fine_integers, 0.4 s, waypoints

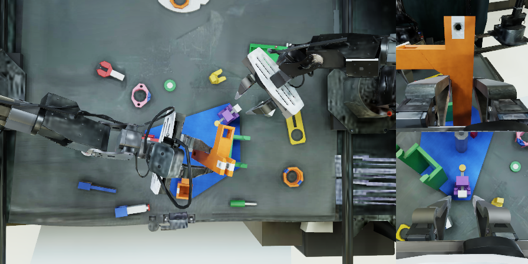R -35 -146 104, -31 40 -87, 79 61 0, 36. L -156 -56 203, -19 -93 -31, -97 23 -8, 24. Camera -122 0 852, 3 -6 -100, 0 -100 6
-3509,-14631,10400,-11741,-23797,-3140,3558,-15581,-5552,20265,12042,-16089,9670,2373

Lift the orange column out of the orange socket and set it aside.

-3513,-14645,10390,-11724,-23808,-3140,3661,-9257,-6270,21282,12740,-17933,9163,0
